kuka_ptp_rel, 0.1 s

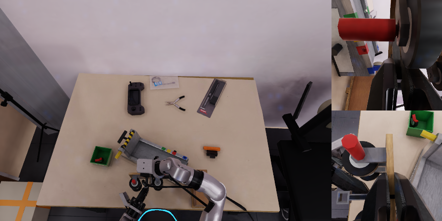R joints -108 -40 58 1 73 59 38, 252 87 223, -5 71 -71, 100 7 0, 8. L joints -2 60 -64 -53 -107 -49 -6, 214 69 135, 90 -44 -1, 0 -1 100, 8. Camera 67 -24 1099, 48 3 -88, 5 -100 -1

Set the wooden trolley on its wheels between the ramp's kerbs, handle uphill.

R: PTP_REL {A1 0.07, A2 -0.04, A3 0.01, A4 -0.11, A5 -0.12, A6 -0.19, A7 0.07}
R: GRIP(0.0)
L: PTP_REL {A1 0.00, A2 0.00, A3 0.03, A4 0.00, A5 0.05, A6 -0.05, A7 0.05}
L: GRIP(23.6)
